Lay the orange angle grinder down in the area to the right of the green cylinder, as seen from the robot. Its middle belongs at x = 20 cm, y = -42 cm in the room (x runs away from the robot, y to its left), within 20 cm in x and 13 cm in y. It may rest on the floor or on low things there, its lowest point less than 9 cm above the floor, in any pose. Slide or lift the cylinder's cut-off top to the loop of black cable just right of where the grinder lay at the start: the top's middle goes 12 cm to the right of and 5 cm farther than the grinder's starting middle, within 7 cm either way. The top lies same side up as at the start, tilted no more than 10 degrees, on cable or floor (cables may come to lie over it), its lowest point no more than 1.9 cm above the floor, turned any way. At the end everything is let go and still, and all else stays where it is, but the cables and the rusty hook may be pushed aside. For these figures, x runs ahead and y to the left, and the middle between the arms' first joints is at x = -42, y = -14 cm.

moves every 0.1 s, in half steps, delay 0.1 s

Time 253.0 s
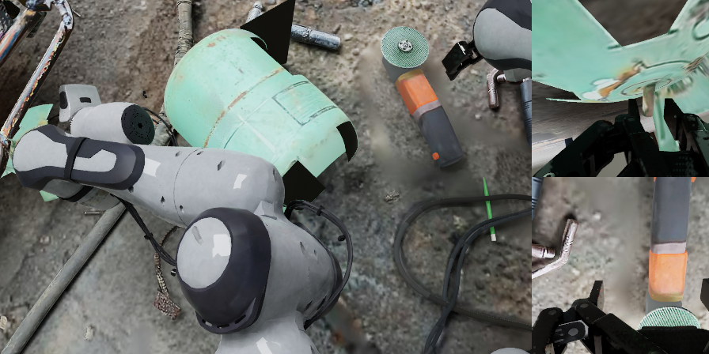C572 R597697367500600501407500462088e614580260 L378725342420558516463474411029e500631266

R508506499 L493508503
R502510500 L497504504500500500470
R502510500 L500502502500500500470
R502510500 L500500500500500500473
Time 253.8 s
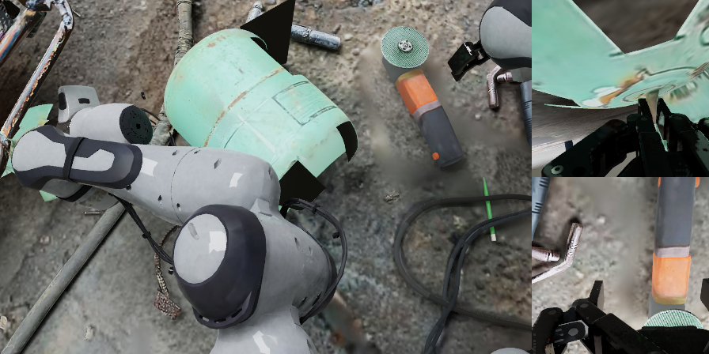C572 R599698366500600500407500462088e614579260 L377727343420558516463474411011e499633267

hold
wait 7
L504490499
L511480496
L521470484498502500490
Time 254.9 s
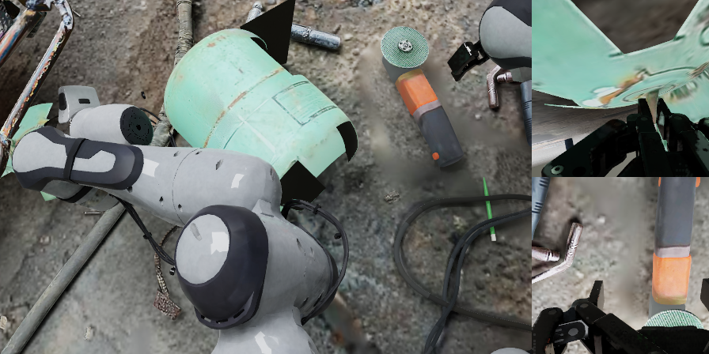C572 R599698367500600500407500462088e614579260 L378726343420558517463475410011e500632266

L529466473
L538464458498504500490
L543464451
L547464441498504500490
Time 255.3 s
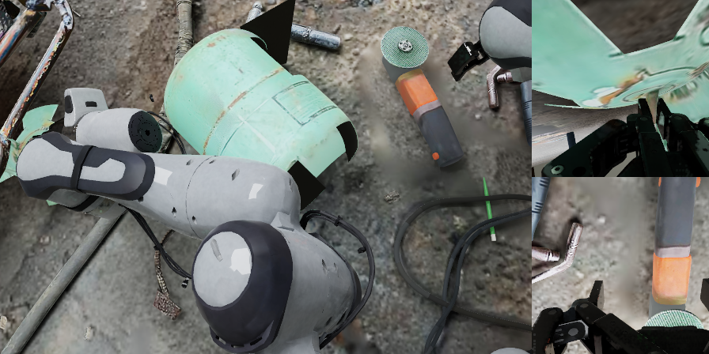C572 R599698367500600500408500462088e614579260 L384719338421558518461475411011e506626260

L547464443498504500490
L544464449498506500490
L542466447
L534472457498504500490
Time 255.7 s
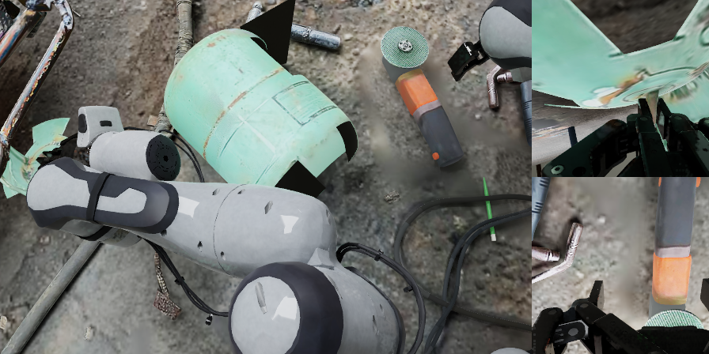C572 R599698367500600500408500462088e614579260 L394712327421558520459475412011e515620250

L529476465
L511488482
L501496494
hold
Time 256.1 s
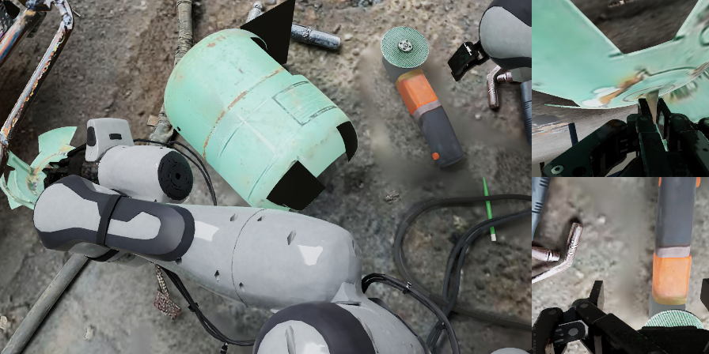C572 R599698367500600500408500462088e614579260 L399708321421558522458475413011e520616242

hold
hold
hold
hold
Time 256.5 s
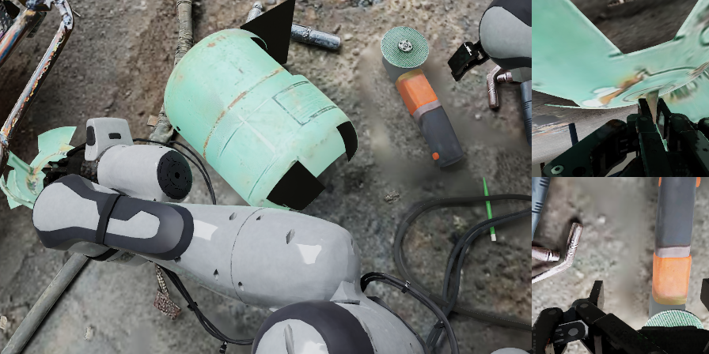C572 R599698367500600500408500462088e614579260 L399708321421558521458474413011e519616242

hold
hold
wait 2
L509500481
L519500463
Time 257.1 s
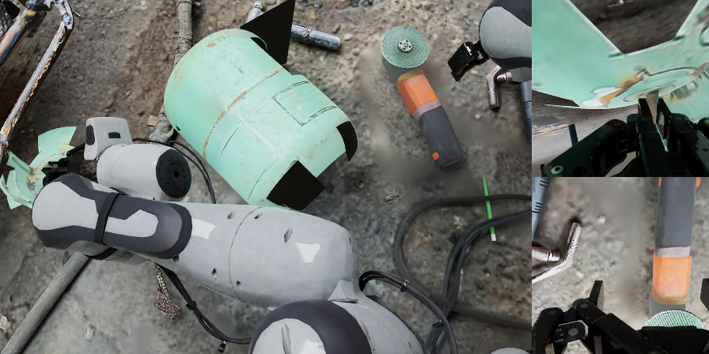C572 R599698367500600500408500462088e614579260 L399709321422558521457474413011e520615241

L539496432
L549492417
L565494408
L575494412
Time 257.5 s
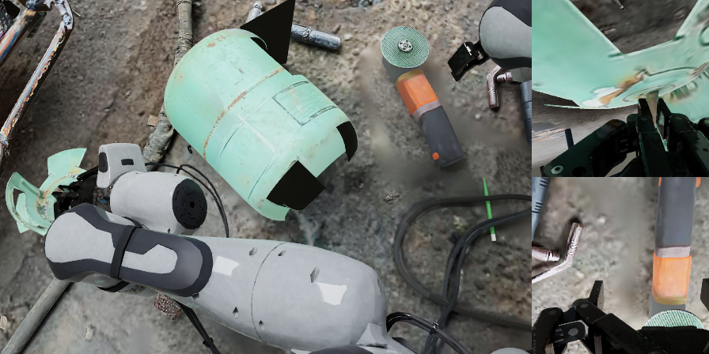C572 R599698367500600500408500462088e614579260 L407709307422559521457474414011e526613229

L584494420
L587492424
L590494429
L592494431
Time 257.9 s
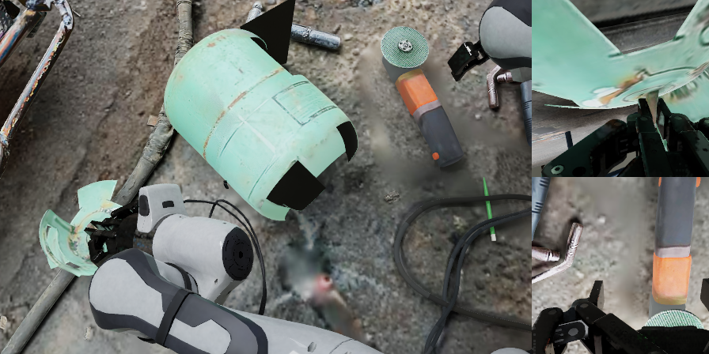C572 R599698367500600500408500462088e614579260 L424708291422559521457474414011e532610202

L595494438
L596494440
L596496442
L595496444
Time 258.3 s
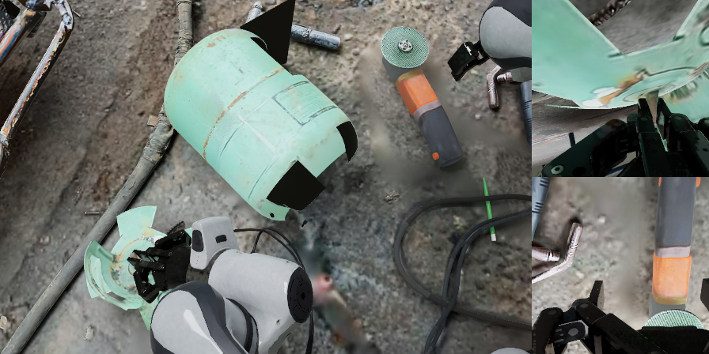C572 R599698367500600500408500462088e614579260 L445708279422558521457474414011e526609171

L597496446502500500490
L597496448502502500490e438510405
L590498451502518500490e420512402
L585496458502534500490
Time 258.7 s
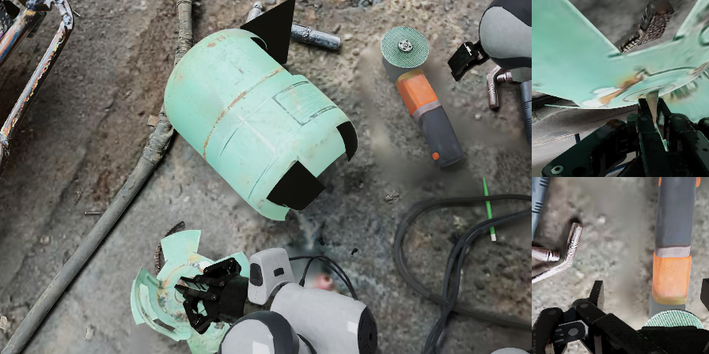C572 R599698367500600500408500462088e614579260 L466708268423559524454474415011e512608150

L582496462504540501490
L582496464502536498490
L587496477502536500490
L588498485502536500490
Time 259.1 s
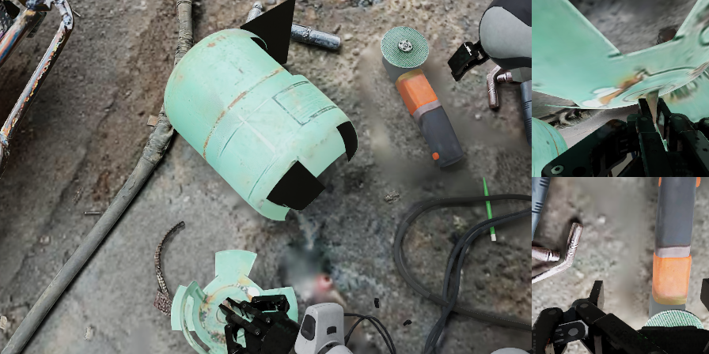C572 R599698367500600500408500462088e614579260 L485708260433559545432474432011e493609135

L592498496502538500490
L593498503502538500490
L593500513502536500490e498520487
L592500519502536500490e512522490
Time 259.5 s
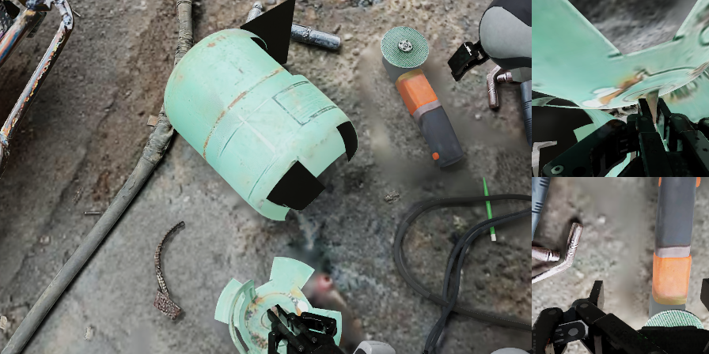C572 R599698367500600500408500462088e614579260 L506709258448559562415474454011e485609131

L590500532504538499490
L589502538502538498490
L587504548502538500490
L586504552502538500490
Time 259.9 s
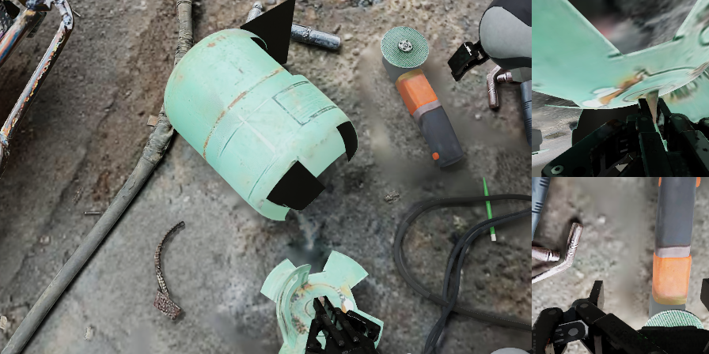C572 R599698367500600500408500462088e614579260 L526709264468559574405474480011e491612131

L583504556502538500490
L582506555502538498490
L584510554502538498490
L583516556502538500490
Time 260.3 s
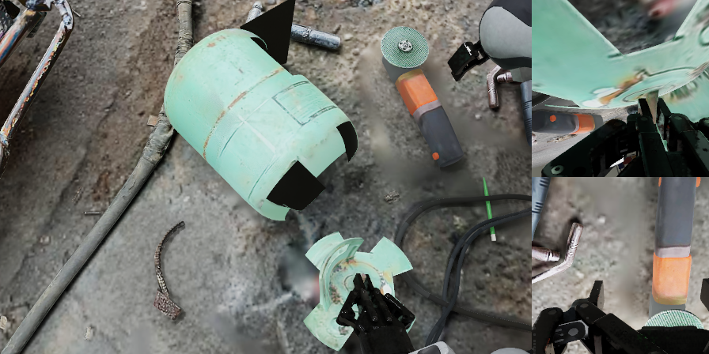C572 R599698367500600500408500462088e614579260 L544710274491559580404474508011e505614138

L578526553502538500490
L575534548500538498490
L552542536500522498490
L532544526500508500490
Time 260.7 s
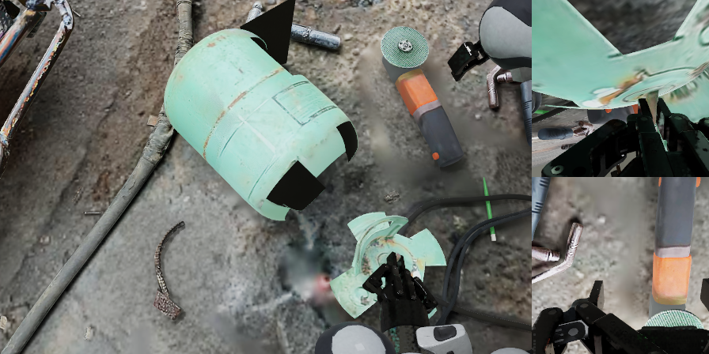C572 R599698367500600500408500462088e614579260 L559716284512559580409475532011e521619150

L519538506
L507532497
L496520501
L499516504
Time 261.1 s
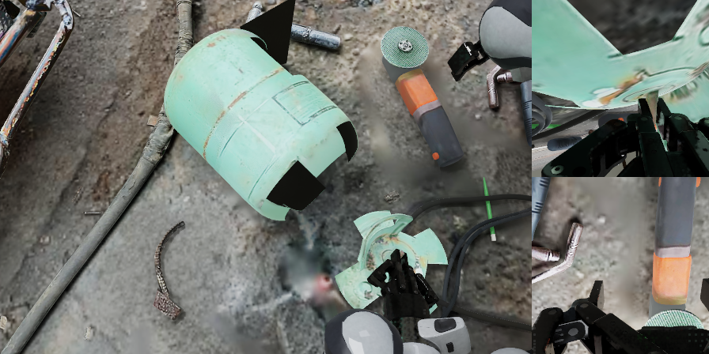C572 R599698367500600500408500462088e614579260 L563724285513559580410474534011e527625154

L501506504
hold
hold
hold
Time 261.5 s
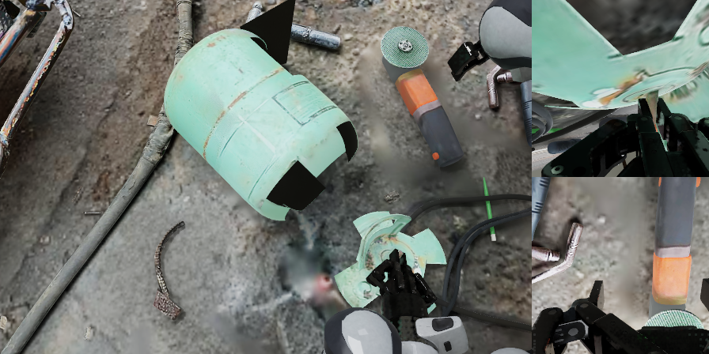C572 R599698367500600500408500462088e614579260 L563726286513559579410474534011e528627155

L500498502502500498522
L500500500502500498522
L500500500500500498522
L499504496500498500513
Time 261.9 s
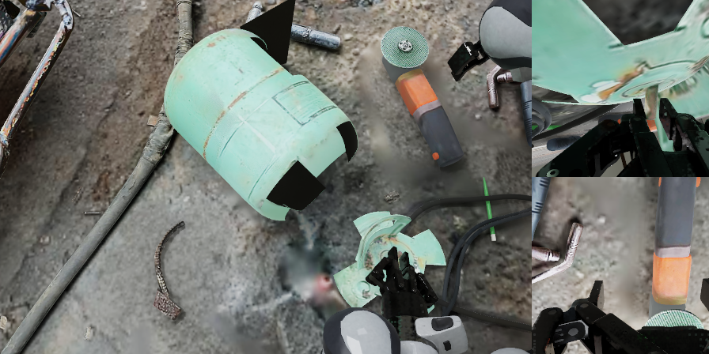C572 R599698367500600500408500462088e614579260 L563725286514558580410475534025e528628154

L498502498
hold
hold
hold
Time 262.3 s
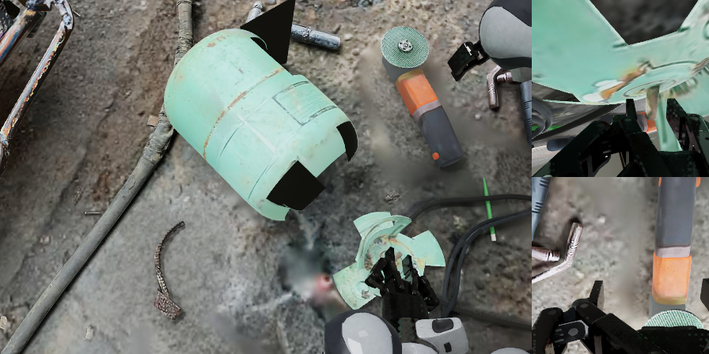C572 R599698367500600500408500462088e614579260 L563725286513558580409475534034e528628153

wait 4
L498486489
L496470477
L490442454
L484428440
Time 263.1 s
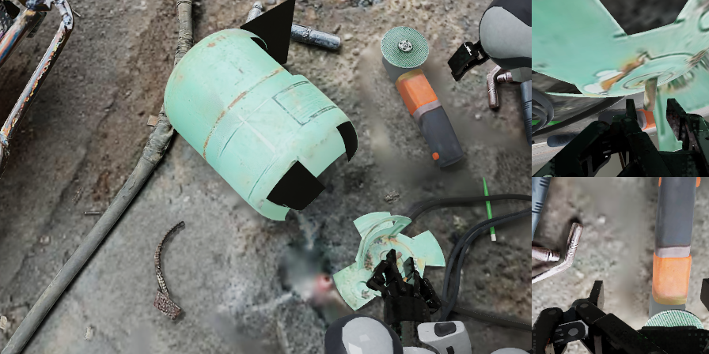C572 R599698367500600500408500462088e614579260 L563720282514558580409475534034e521623149

L482416432
L484414430
L489448457
L492484486
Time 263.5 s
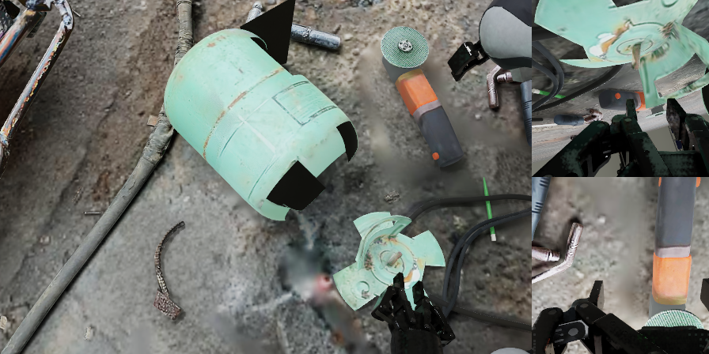C572 R599698367500600500408500462088e614579260 L561706270514558580409475534034e507613140

L498504512
L502500511
hold
L499500496
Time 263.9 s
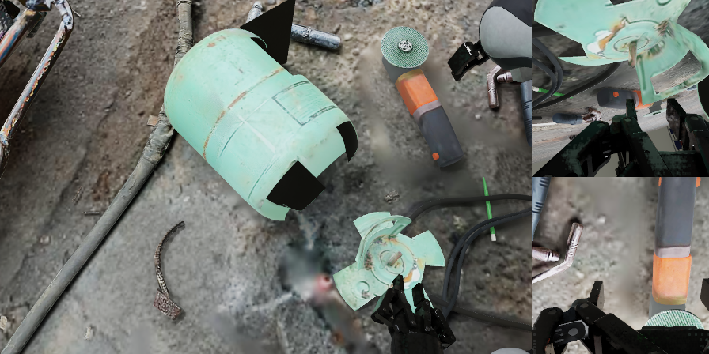C572 R599698367500600500408500462088e614579260 L560705270513558580409475533034e504611139

hold
hold
hold
hold
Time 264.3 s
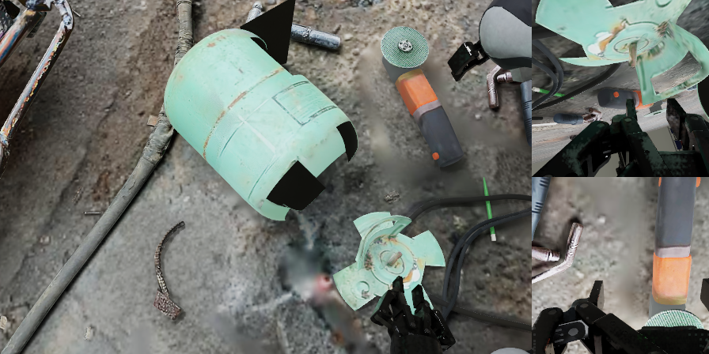C572 R599698367500600500408500462088e614579260 L560705270513558580409475533034e503611139

hold
hold
hold
hold
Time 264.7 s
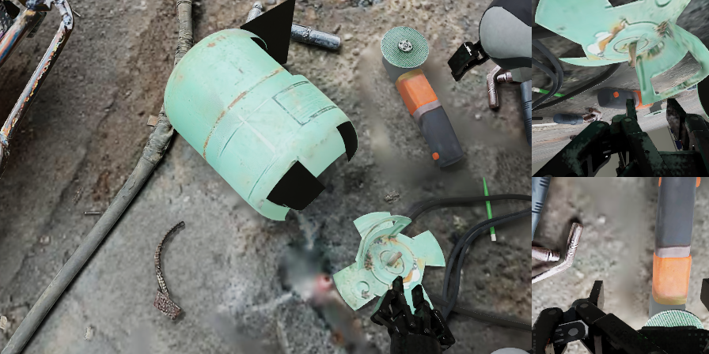C572 R599698367500600500408500462088e614579260 L560705270513558580409474533034e504611139

hold
hold
hold
hold
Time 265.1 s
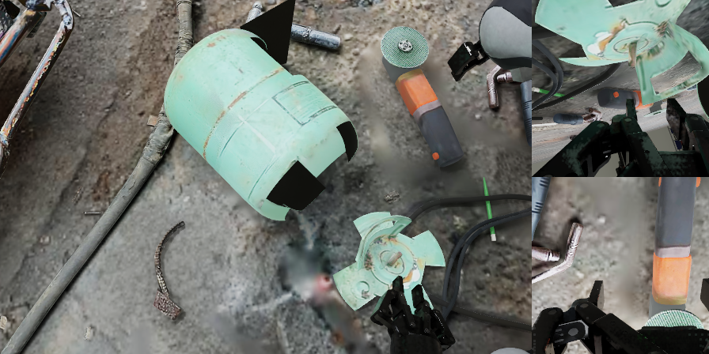C572 R599698367500600500408500462088e614579260 L560705270513558580409474533034e504611139

hold
hold
hold
hold
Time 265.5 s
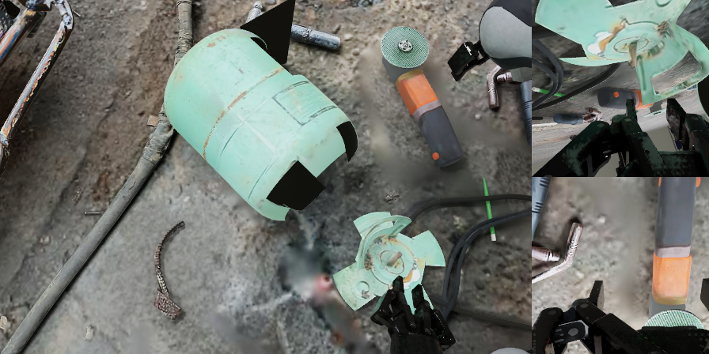C572 R599698367500600500408500462088e614579260 L560705270513558580409474533034e504611139

done
